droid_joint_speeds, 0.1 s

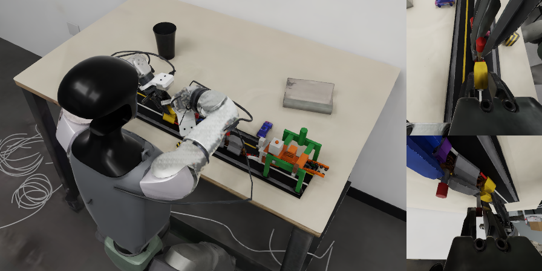R joints -101 -18 103 18 -59 -19 15, 348 108 86, 44 53 -73, -78 63 -1, 10. L joints -66 51 -69 49 -37 -8 -75, 346 141 51, 6 -64 -77, -100 -4 -5, 22. Camera -354 -464 923, 56 39 -73, 57 -82 0

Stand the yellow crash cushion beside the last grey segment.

[-0.01, 0.04, 0.00, 0.06, 0.01, -0.01, -0.05, 1.00, 0.00, 0.00, 0.00, 0.00, 0.00, 0.00, 0.00, 1.00]
